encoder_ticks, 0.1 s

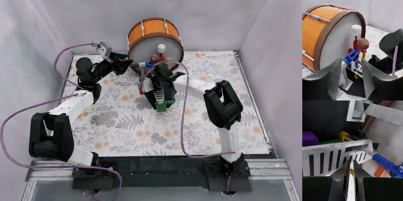R joints 37 121 88 -16 0 -79, 463 -2 83, 54 39 -75, 70 30 65, 5. L joints -7 86 53 43 42 -8, 424 139 301, 65 -75 13, -76 -65 1, 36. Camera -126 23 853, 51 2 -86, 0 -100 -2
2469,3425,3051,1871,2050,1147,5,1970,3028,2646,2541,2531,1962,36

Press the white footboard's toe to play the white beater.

2466,3455,3039,1864,2042,1148,5,1970,3028,2646,2541,2531,1962,36
